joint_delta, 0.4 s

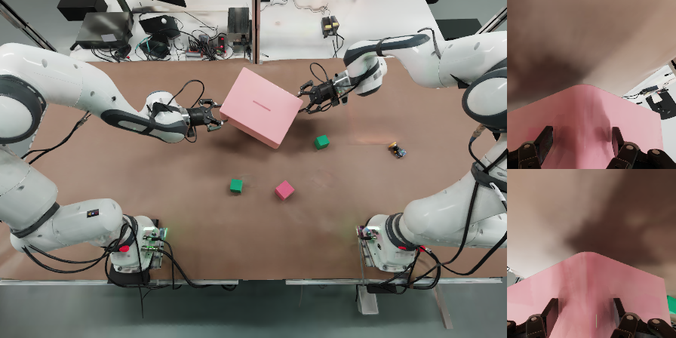R joints -10 31 28 -112 63 129 28, 555 -177 155, -9 84 -53, -89 -31 -33, 61. L joints 14 21 -43 -132 -134 149 11, 512 163 155, 44 -78 -45, 89 31 35, 67. Camera -52 21 935, 35 1 -94, 0 -100 -1

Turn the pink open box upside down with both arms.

R554627474616444439647474 L477651490605641533343469
